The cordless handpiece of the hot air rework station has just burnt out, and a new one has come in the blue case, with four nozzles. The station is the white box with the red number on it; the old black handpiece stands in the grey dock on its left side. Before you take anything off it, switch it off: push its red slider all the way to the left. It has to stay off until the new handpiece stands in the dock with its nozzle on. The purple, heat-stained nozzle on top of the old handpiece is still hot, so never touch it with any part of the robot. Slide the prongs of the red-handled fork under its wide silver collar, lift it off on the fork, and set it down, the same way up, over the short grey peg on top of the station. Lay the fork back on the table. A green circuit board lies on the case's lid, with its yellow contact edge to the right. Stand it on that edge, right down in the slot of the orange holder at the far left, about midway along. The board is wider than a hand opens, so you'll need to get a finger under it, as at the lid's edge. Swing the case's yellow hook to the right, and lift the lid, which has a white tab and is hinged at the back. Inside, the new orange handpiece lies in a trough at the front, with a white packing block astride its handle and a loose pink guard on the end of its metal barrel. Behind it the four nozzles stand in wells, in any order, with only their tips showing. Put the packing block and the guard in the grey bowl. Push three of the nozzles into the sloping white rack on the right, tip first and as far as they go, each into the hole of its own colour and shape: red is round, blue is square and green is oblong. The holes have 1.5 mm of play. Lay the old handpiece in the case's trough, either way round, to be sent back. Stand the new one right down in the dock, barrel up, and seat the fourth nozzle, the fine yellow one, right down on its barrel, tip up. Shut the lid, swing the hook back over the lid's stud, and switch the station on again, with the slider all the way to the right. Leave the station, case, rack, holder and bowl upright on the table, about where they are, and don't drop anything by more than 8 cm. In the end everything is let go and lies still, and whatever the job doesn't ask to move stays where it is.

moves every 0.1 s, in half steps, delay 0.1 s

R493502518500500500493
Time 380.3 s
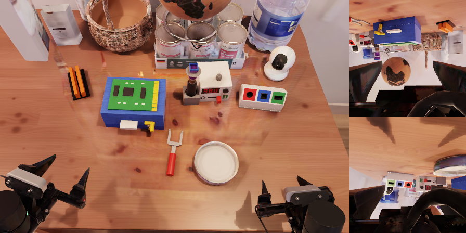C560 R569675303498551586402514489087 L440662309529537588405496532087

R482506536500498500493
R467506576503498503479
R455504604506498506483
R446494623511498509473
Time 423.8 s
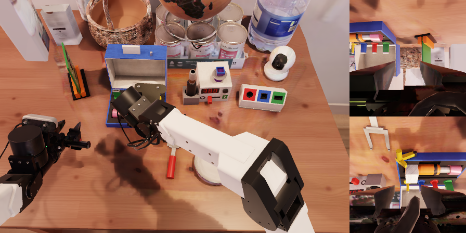C560 R488674350506578562400507501048 L431673342511550586401500513041

L501494501
L500496500
hold
hold
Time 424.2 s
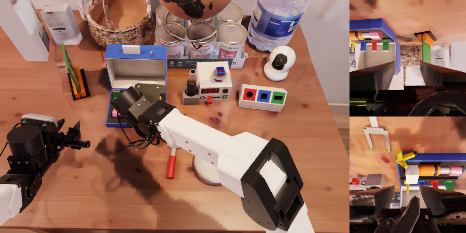C560 R488675350506578562400507501048 L431672342512549586401499514041

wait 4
R494512511
R488524522
R488538536
R489542546
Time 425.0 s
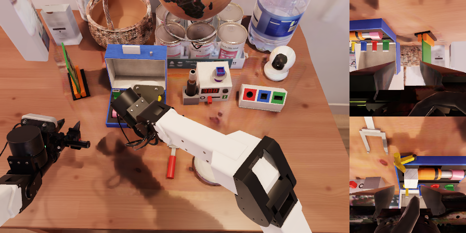C560 R487680353508579561400508502048 L431672342512549586401499514041

R493534539
R494524528
R491508517500496503474
R493498510500496503474
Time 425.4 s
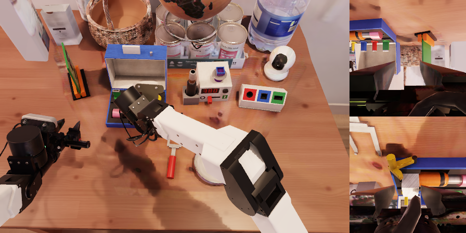C560 R487686358508579561400508502043 L431672342512549586401499514041

R496498504500496503486
R497498503499498501493
R497498503499498501493
R499498501499498501493
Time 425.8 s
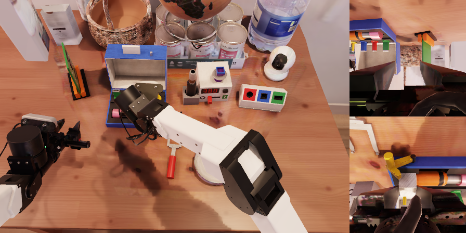C560 R486686359507579561400508502030 L431672342512549586401499514041

hold
hold
hold
hold
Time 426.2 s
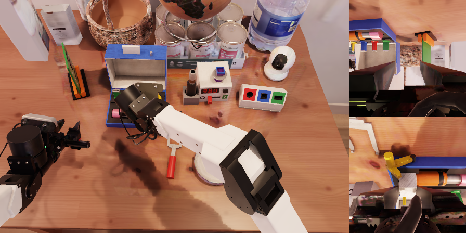C560 R486686359507579561400508501030 L431672342512549586401499514041

R499478501
R499458501
R509436495501498499490 L517506517500496500500
R516426488 L532512536
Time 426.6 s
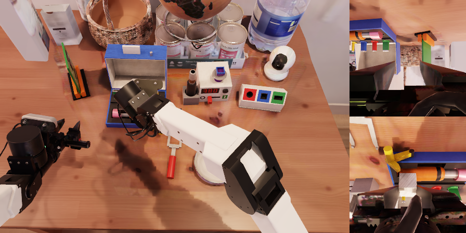C560 R486682359506579560400507500030 L432672343512549586401499514041

R537446470501490499504 L559520568500488500500
R560472453501482499500 L579524591500482500500
R581490440501474499490 L583528598500480497500
R589494431504468502490 L577528595500480497500
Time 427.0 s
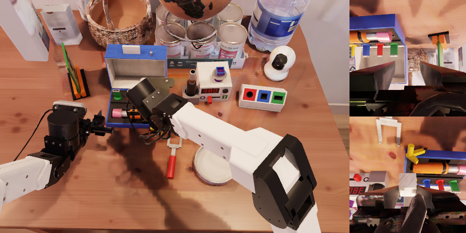C560 R498674350500580560401508490030 L448678359506551586400499508041

R594494427504464502504 L555522569499484499500
R592492429506464503500 L534516542497488500500
R589496429507464502490 L511512517497490500500
R587498428506466500490 L501510504
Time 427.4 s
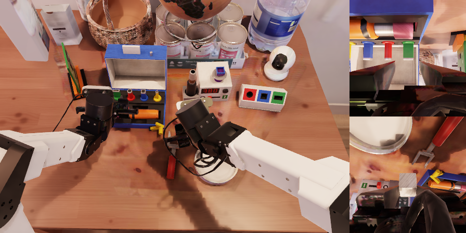C560 R519674335487580559405507469030 L457681369501551586400500502041

R566510445504472502504 L496508498
R549522459504476502500 L496506498
R522530479504486502490 L496506498
R504530496504494502490 L499506499
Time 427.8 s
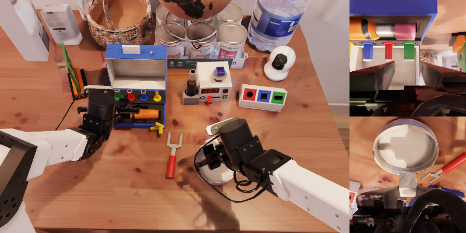C560 R530678327479580556410507457030 L456681369501551586400500501041

R496514504504498502504 L499506499
R496500504
R497494503504500502490
R497494503
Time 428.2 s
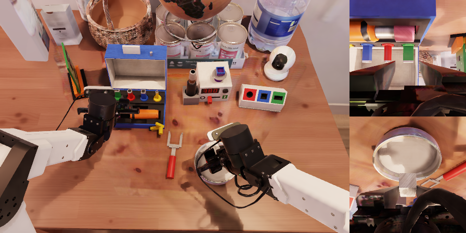C560 R530681327478579557411507456030 L456681369500552586400499500041

R499496501503500500504
R499496501
R499496501503500500490
hold
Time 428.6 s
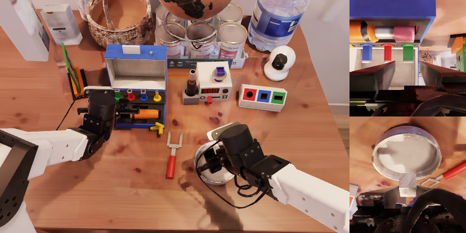C560 R530681327478579557411507455030 L456682369500552586400499500041

R500498500500500500504
hold
R501500499500500500490
R500520500 L500510517
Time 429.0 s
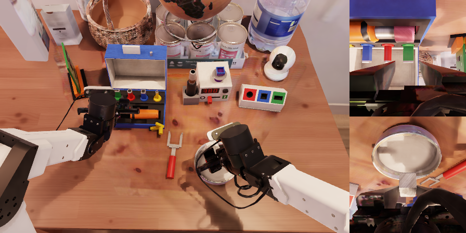C560 R530680327478579558411507456030 L456682369500552586400499500041

R500540500500500500504 L501520535
R500548500 L499524542
R498540504501500501490 L500520541
R497520506 L502508526
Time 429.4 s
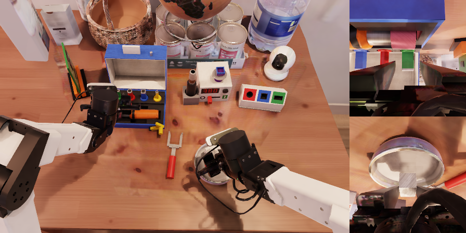C560 R530689326478579557411507455030 L456686376499552585400499499041

R498506504501500501504 L501500510
R500500503501500501518 L503496503501504501469
R501502501500500500517 L501498501501504501469
R500502500500500500511 L500498503501502501483
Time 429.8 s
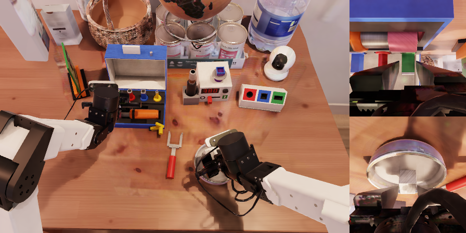C560 R530689327478579558411507455040 L456687377499552585400499500024

L500498503501502499491
L500498500500500500491
L501498501500500500491
hold
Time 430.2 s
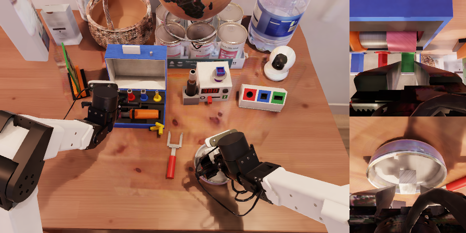C560 R530689327478579558411507455046 L456687377500552585400499500020

hold
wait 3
R503480494 L500482500
R505460487 L500466500
R503442486504496499500 L500442500
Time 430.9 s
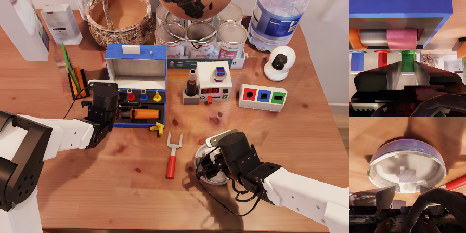C560 R530687326477578558411507455046 L456685377500552585400499500020

R503434489510492496500 L500426500
R496440507533476488500 L513426493497502489490
R488448522553464483500 L526440484489504477490
R482452536567456480500 L560460467476510449490
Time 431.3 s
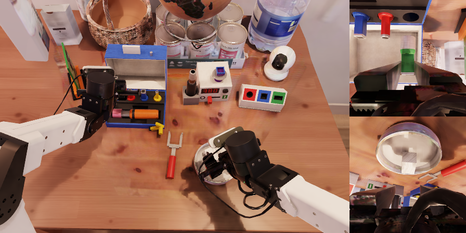C560 R530676326474571566416517449046 L458670377502551586400503501020

R475444546575452481500 L589468454466516424490
R472440549581450481500 L607472447463518409490
R472438546581448481500 L609470446463516406490
R472436543581446481500 L610466447461516404490
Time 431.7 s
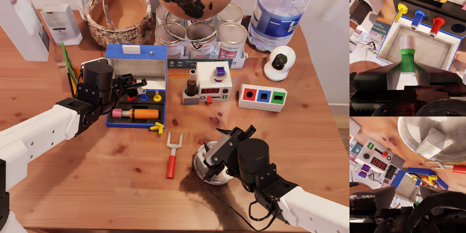C560 R526669334459542581437552442046 L474662370536557574413548505020

R469436540581446481500 L609458449461516404490
R469440535581446481500 L606456452464516407490
R470440532584446481500 L600456454467516410490
R471438530582448482500 L574466468473512431490
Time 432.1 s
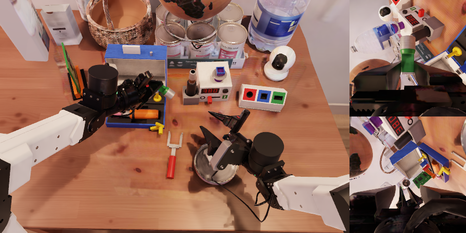C560 R521658344432505573466586462046 L495653360575536555461592493020

R471442528580448479500 L550470477481508451490
R478458518561460483500 L523480489491502476490
R484476510544470488500 L509492495496502490490
R490492501521484493500
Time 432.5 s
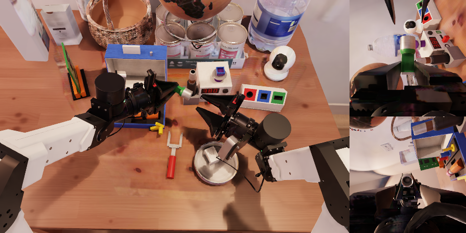C560 R517650349415486551481598494046 L501649358582524551480597487020

R496498498506492497500
hold
hold
R499504501
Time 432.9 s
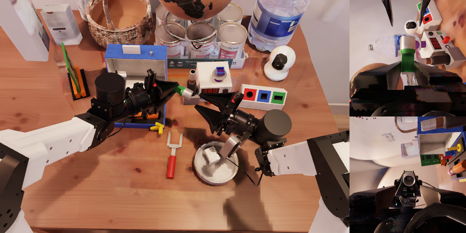C560 R516649348413485548482598498046 L501649358583524551480597487020

R500504503
hold
hold
hold
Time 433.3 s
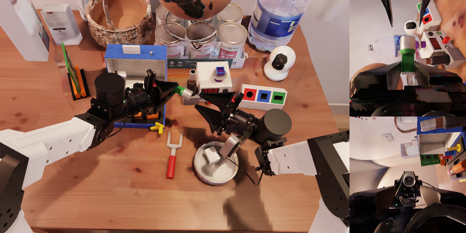C560 R516649349413485548482598497046 L501649358583524550480597487020

hold
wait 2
R481498509
R464496520
R456496526
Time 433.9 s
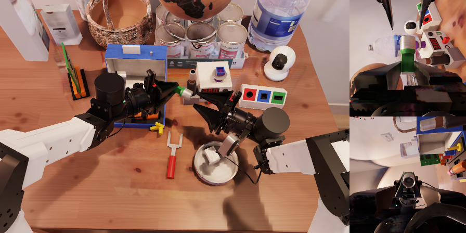C560 R514649350413486547482598496046 L501649358583524550480597487020

R457498527
R476500518
R493502507
R500502503503502500468
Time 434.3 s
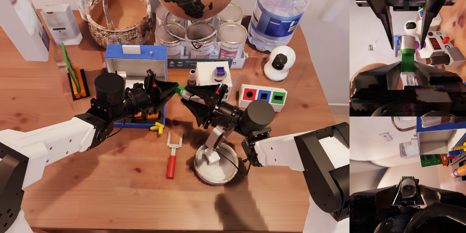C560 R508649354413486547482598495046 L501649358583524550480597487020

R500500503503502500468
R501498501503502500481
R500498500503502500490
R501498501503502500490
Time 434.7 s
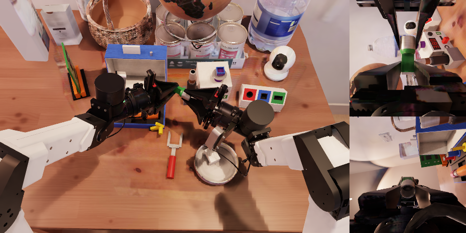C560 R508649354413486547482598495026 L501649358583524550480597486020

R501498501503502500490
hold
hold
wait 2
L500502500500500500518
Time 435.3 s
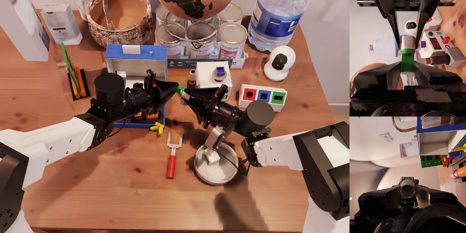C560 R508649354413485547481598496026 L501649358583524551480597487020

L500502500500500500518
L500500500500500500512
hold
hold
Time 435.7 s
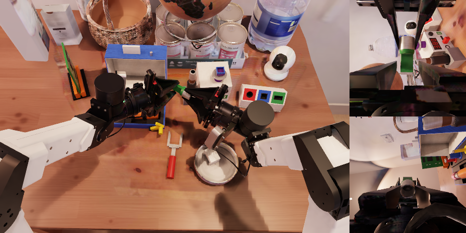C560 R508648354414485548481598498026 L501649358583524550480597487037

hold
hold
R517504489 L483496488
R536506480 L464492477
R563506482486512511490 L452494476504498510500
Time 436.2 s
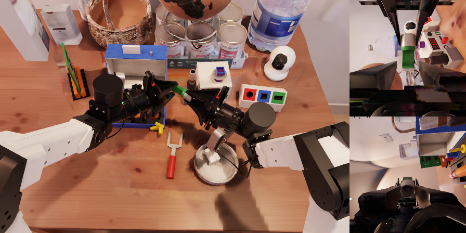C560 R511650352413486548482598496026 L498649355583524550480597486037

R580504485474526522490 L449502482508496520500
R592508498458544534490 L446528496517492547500
R596508508450554543490 L442546511525488570500
R599510514445560547490 L436560523531486587496
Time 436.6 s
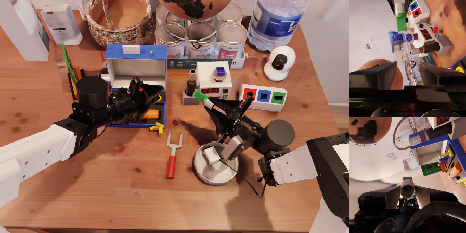C560 R525654350427487567467592481026 L490650354576535555463593492037

R600514515444562548490 L433562525533486593500
R602518514442562550490 L433560522535486594500
R603524512441562548490 L433556522535484594500
R602528511440560547490 L431556527535484594500
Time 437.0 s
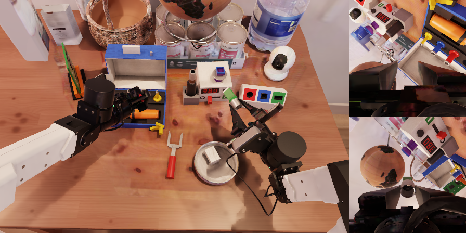C560 R547657351466502594429565473026 L478663358539556573416554504033

R602532508438560548490 L430558528532484594500
R600532507438560548490 L441556537529486577500
R600532504440562547490 L454554544525490561500
R598536504440560547490 L472542540516494534500
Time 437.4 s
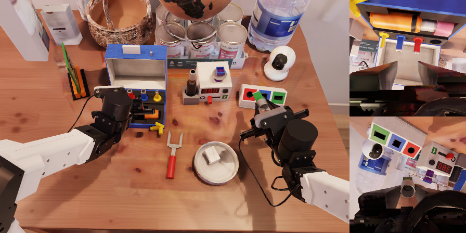C560 R563662352495530595408536483026 L469676363507556583400510502033

R595538504441560545490 L489528535508498514500
R573544519455544534490 L497508523
R552550531468530525490 L498500510
R525540535486514514490 L498498504
